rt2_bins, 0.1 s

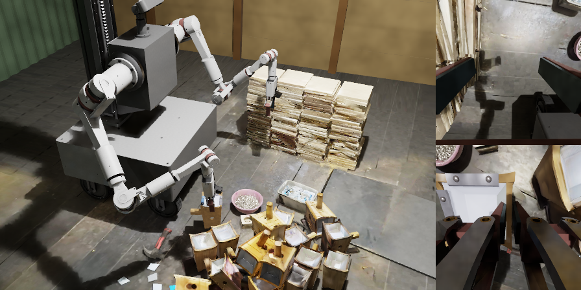R 391 -228 173, 6 11 -99, 30 -95 -8, 8. L 478 399 327, 3 0 -100, 0 -100 0, 78. Camera 873 -1470 1412, -28 77 -56, 94 34 0

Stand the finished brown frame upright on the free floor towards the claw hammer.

0 119 117 126 127 129 127 255 128 128 128 128 128 128 0
